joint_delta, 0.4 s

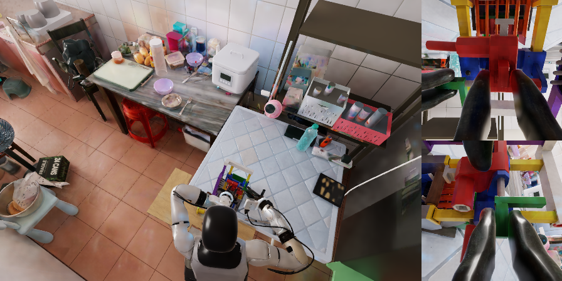R joints -6 -63 7 -29 -1 -1 18, 296 -132 170, 76 58 -29, 49 -22 84, 12. L joints -110 36 -101 -26 52 9 -67, 294 -59 163, 72 -30 -62, 40 92 2, 19. Camera -139 36 1199, 57 3 -82, 8 -100 2

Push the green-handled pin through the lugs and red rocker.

R465513532473486553501488 L501502499497501501496499
